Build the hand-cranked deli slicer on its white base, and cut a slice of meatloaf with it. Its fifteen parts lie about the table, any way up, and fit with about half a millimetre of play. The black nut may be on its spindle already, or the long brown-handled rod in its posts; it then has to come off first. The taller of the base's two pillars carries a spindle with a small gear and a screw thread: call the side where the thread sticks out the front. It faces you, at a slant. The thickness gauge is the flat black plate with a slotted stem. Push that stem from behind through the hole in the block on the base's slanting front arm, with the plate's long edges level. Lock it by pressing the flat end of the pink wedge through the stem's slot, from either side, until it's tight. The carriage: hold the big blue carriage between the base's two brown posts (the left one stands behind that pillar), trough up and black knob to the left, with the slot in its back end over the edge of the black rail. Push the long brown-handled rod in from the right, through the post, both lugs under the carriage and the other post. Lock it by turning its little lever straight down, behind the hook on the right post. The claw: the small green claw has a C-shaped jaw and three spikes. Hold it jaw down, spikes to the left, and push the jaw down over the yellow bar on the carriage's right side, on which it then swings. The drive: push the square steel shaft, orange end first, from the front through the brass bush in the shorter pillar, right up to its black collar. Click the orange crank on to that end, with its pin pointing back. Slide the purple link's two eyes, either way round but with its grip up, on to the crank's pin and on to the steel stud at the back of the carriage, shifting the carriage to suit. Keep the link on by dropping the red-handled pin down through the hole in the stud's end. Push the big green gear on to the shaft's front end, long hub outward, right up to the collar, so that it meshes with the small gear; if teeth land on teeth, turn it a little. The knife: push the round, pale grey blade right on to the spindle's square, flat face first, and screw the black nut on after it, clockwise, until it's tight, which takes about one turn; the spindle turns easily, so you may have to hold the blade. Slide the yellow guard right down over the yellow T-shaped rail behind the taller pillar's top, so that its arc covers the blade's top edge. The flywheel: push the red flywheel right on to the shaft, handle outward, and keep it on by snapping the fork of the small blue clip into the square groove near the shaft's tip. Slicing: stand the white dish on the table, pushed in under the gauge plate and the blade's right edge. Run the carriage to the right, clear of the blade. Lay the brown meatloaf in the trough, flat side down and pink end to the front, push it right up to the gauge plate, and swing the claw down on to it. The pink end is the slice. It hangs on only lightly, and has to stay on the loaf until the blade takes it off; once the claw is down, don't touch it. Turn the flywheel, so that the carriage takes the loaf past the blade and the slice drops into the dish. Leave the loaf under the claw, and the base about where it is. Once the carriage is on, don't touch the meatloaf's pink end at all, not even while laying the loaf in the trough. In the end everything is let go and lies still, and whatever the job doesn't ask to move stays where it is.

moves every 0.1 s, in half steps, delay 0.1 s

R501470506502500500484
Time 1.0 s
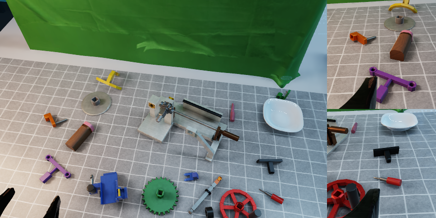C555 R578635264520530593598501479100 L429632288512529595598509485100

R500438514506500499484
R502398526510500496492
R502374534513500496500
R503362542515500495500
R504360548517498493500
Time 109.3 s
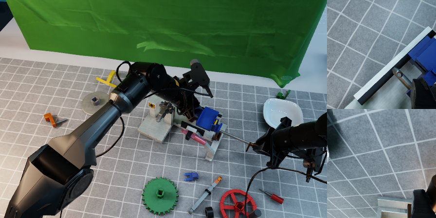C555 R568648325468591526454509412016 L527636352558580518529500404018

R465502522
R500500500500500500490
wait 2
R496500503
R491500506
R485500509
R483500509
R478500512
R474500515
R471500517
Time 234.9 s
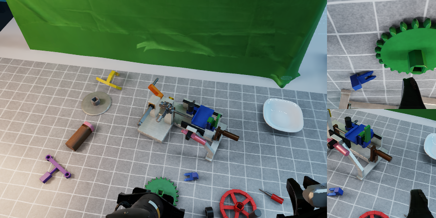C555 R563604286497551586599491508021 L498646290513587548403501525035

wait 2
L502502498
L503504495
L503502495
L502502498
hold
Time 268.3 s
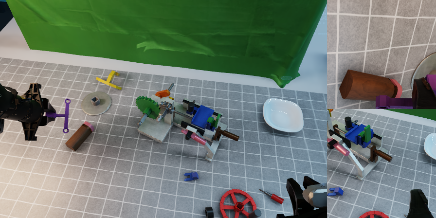C555 R563604286497551586599491508021 L422634349507587548512451586015

L549414607531554551490
L556410602533552551490
L559408595535550551490
L566404588535546549490
L571400583537544548490
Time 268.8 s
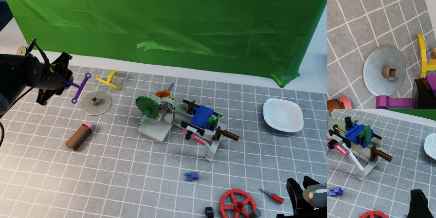C555 R563604286497551586599491508021 L435621369501578563557448563015

L578396576538542546490
L583394569540540544490
L588392560540538544490
L592392553542536543490
L605416543538536544490
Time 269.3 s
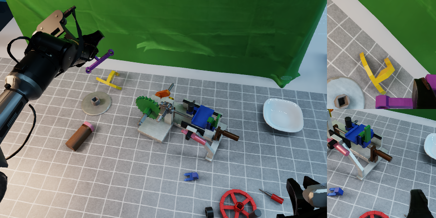C555 R563604286497551586599491508021 L453605382501562579585458532015

L616438535534538545490
L622478523526538544490
L622506515520536543490
L619524506515534540490
L616530500515534538490
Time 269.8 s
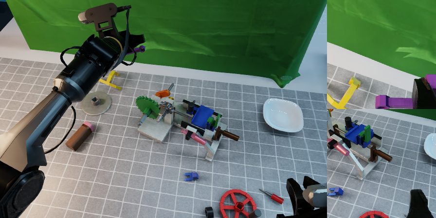C555 R563604286497551586599491508021 L478606386507553584599483503015

L614530492514534536490
L614528488516536536490
L615528482516536534490
L616528478518536531490
L615528472518536531490
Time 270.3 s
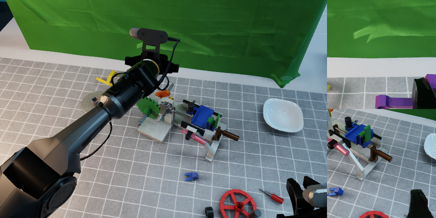C555 R563604286497551586599491508021 L501620382515553584597508478015

L614528468517536529490
L602522466517534526490
L592516468516530522490
L562502471515522516490
L536494473512516510490
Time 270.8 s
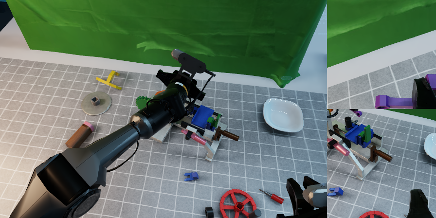C555 R563604286497551586599491508021 L520630375523552582587527459015

L516482485509508503490
L505474495508504499490
L502466502507500495490
L500466502505500495490
L500466502505500495490
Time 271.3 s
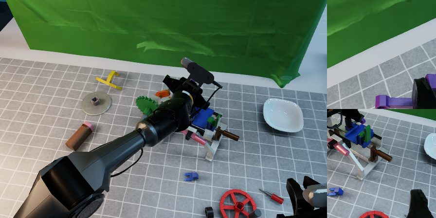C555 R563604286497551586599491508021 L523633372525551582583532455015

L500466502505500495490
L500466502505500495490
L500466502505500495490
L500466502505500495490
L500466502505500495490
L500470502505500495490
L502478502
L502486502
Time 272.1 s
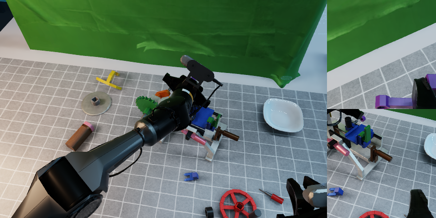C555 R563604286497551586599491508021 L523630372526550583584531455015

L502492502
L502492502
L500492502
L500492502
L500492502
L502492502
L502492502
L500492502
L500492502
L502492502
L502494502
L502492502
L500492498
L496492489504502499490
L493494485
L496494489
L501496494
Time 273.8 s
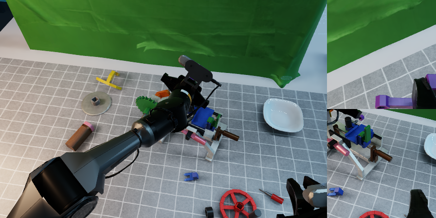C555 R563604286497551586599491508021 L522629371526548583584531455015

L504498497
L504498497
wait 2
L499500492
L498500488
L498500490
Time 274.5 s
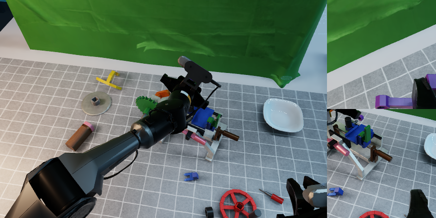C555 R563604286497551586599491508021 L521629370526548583584531455015

L498498488
L494500487
L494500487
L494500487
L492500487
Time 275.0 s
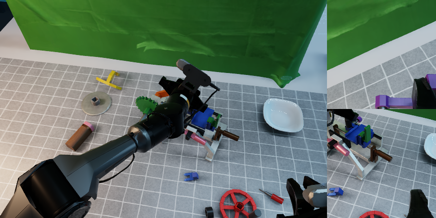C555 R563604286497551586599491508021 L520629368527548584584531455015

L494500487
L494500487
L491502485
L492502487
L492502487
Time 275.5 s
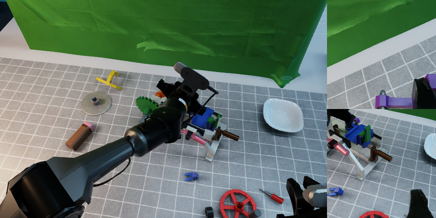C555 R563604286497551586599491508021 L519629365527548584584531455015

L492502487
L492502487
L492502487
L490502488
L490502490
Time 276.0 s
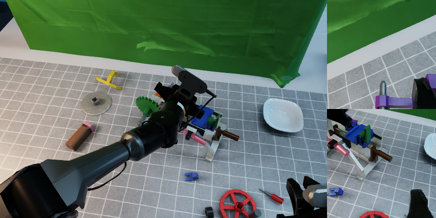C555 R563604286497551586599491508021 L518629362527548584584531455015

L493502493
L495502497
hold
hold
R514524510485496486509 L498500500500500502514
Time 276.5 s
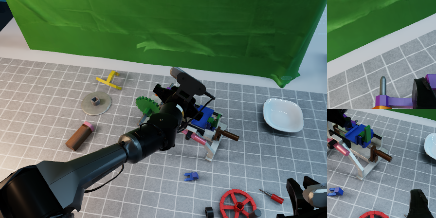C555 R563604286497551586599491508021 L517629361528547584584531455015

R527548518471492471509 L500500500500500500509
R543578523452480460505 L500500500500500500506
R551596524441472455500
R552604517437460462500 L490488475
R548606510436454471500 L479474451
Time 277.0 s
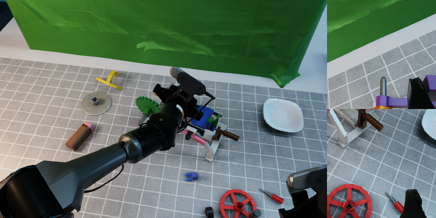C555 R571616290503571570594474522030 L517628361528547584584531455024

R543602503440448484500 L443456451496494501500
R536596498444444495500 L412444463494488499500
R532586495453440508500 L388444473492484499500
R525578492460440517500 L371452480488480500500
R516564489472446523500 L368460474486480500500
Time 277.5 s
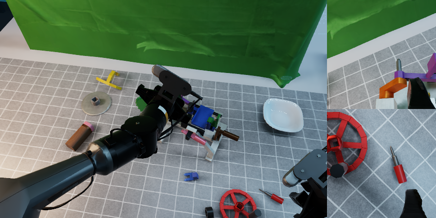C555 R581639290488594533574487565030 L502616351526549583586527457024

R510552488480452528500 L368464466486482500500
R501544494488464524500 L372470453486486498500
R491540497493474519500 L377474446485488496500
R490526500498486513500 L381480437487490494500
R490512500499492506500 L388484430487490494500
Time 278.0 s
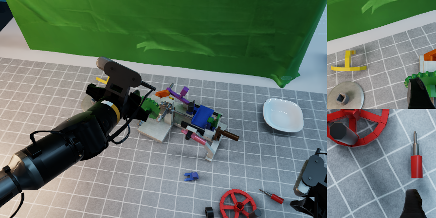C555 R583649290470593520558501581030 L477607342520555581591521464024

R494504499 L395488419488492492500
R493504497 L401492412488494490500
R493502497 L410500402490498488500
R493504497 L419506396491500485500
R493504497 L435512398493502485500
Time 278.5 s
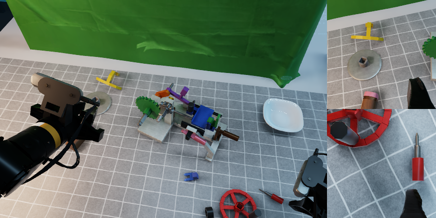C555 R583649290470593521558501582030 L456603323522557579593511466024

R493504497 L448514401498502486500
R493504497 L466516419498504488500
R493504497 L475518435500504490500
R495502497 L488514464499502494500
R495502497 L497512482
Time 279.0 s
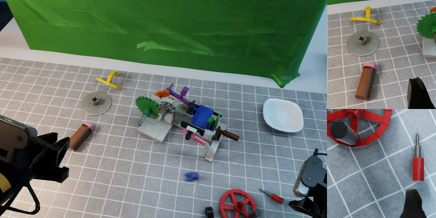C555 R583649290469593520558501582030 L448604307528554579593504465024

R495500497 L499506496
R495500497 L500508500
R497500496 L500508500
R495500497 L500508500
R495500497 L500508500
R495500497 L500510500
R497500496 L500510500
R498500498 L500508500
R495500497 L500506500
R496500499 L500506500
R498500498 L500506500
L500506500
L500506500
R497500496 L500504500
R496500499
R496500499
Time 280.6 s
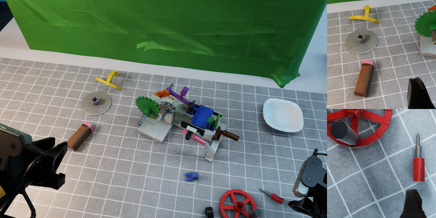C555 R583649290469593520558501582030 L448604306529553580593503465024

R497500496
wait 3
R498500498
hold
hold
R492514503
R482546513500500502500
R473574519502500502500
R477574520
R490546514506502497500
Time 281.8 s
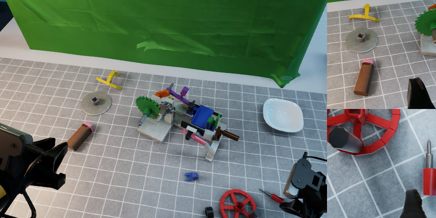C555 R578658291466592519557504582030 L448604306529554579593503465024

R500520510505502495500
R503506506
R503502506
R503502504
R505502503
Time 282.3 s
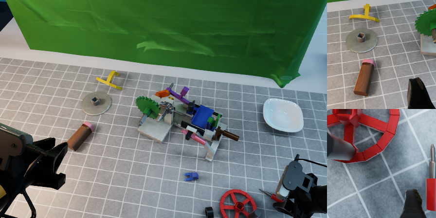C555 R578660292467592520557502582030 L448604306529554579593503465024

R505502503
R505502503
R505502503
R505502503
R505502503
R503500504
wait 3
R500500500500500500471
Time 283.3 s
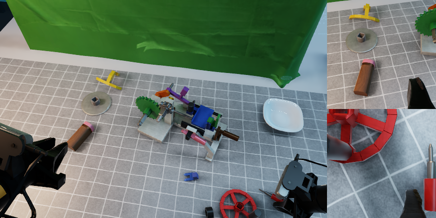C555 R578661292468593521557501582030 L448604306529554579593503465024

R502500500500500500471
R502500500500500500485
R500500500500500500488
R500500500500500500488
R500500500500500500488
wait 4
R501470504500504500490
R499440508498510502490
R495426539494538511490
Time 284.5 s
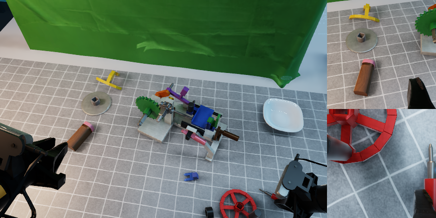C555 R578659292468592521558501581013 L448604306529554579593503465024

R490426569491564518490
R481436587486582527490
R475442592485588533490
R467450591483588540490
R463454590481588542490
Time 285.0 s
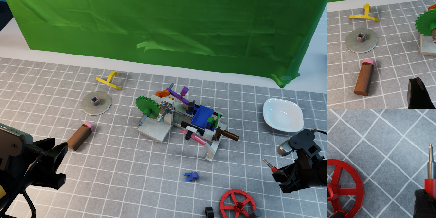C555 R576647307469590530587515547013 L448604306529554579593503465024

R458458586479586544490
R454460585480586546490
R451462582478582550490
R449462582477582553490
R447462582475580555490
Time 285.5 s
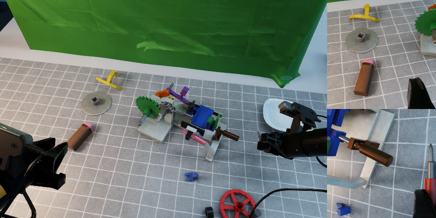C555 R567641324462585537588545487013 L448604306529554579593503465024

R445460581475578555490
R440460577473574557490
R436458576472572560490
R433456573470570562490
R431454571468568562490
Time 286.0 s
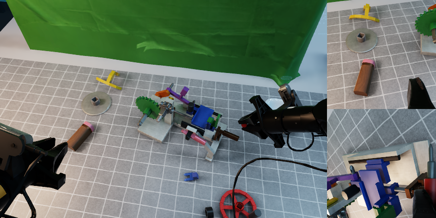C555 R553634340452576543541563434013 L448604306529554579593503465024

R428454565465564565490
R426454564463562567490
R423456558461558570490
R422458556459556570490
R424462552459552568490
